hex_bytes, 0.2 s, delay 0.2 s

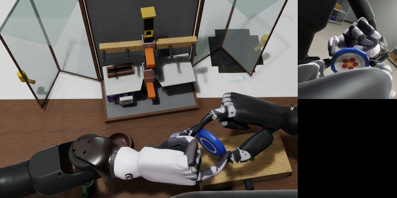R 110 602 224, -73 18 -66, -64 -49 59, 61, tips -26 79 166, -28 159 171, -36 102 114, -47 103 106, -63 105 95. L 105 601 232, 74 7 67, 67 -19 -72, 61, tips 14 94 156, 12 174 153, 27 113 100, 43 111 100, 65 111 101. Camera 858, 0 89 46, 100 0 0

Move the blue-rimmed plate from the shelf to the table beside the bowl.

80A80D80C7FB8008057F08008008008008008008008008008008008008008008008008008008008008001107FD7D98027F984C7F1800800800800800800800800800
